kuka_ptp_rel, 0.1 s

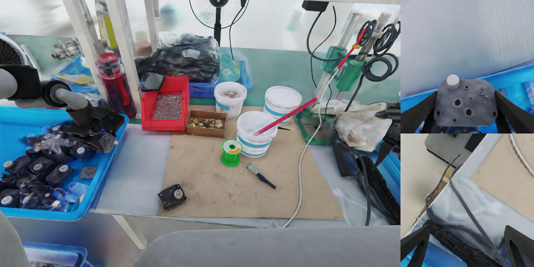R joints -68 85 -83 -80 9 -55 -73, 300 -396 141, -26 34 -90, 84 54 -4, 80. L joints -77 62 -89 -75 8 -24 -60, 453 329 117, -5 -21 -98, -93 36 -3, 55. Torso joints 552. Base. Camera 63 59 546, 70 -1 -72, -2 -100 -1

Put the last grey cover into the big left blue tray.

R: GRIP(80.3)
L: PTP_REL {A1 2.00, A2 1.28, A3 1.47, A4 2.73, A5 3.01, A6 -2.35, A7 -1.30}
L: GRIP(14.7)
